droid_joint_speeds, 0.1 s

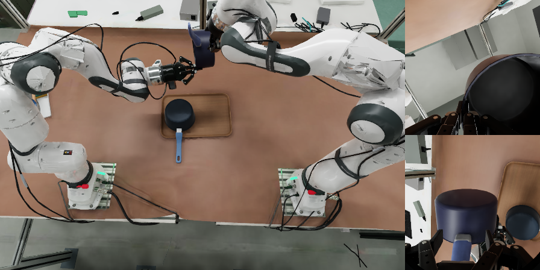R joints 36 1 12 -103 -8 131 129, 476 -36 449, 37 25 -90, -90 -16 -41, 70. L joints 4 23 -39 -129 -125 115 7, 452 0 301, 17 -98 9, 89 19 41, 6. Camera -224 -22 1153, 38 0 -93, 2 -100 1

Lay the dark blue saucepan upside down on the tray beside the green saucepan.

[0.00, 0.00, 0.00, 0.00, 0.00, 0.00, 0.00, 0.22, 0.00, 0.00, 0.00, 0.00, 0.00, 0.00, 0.00, 1.00]
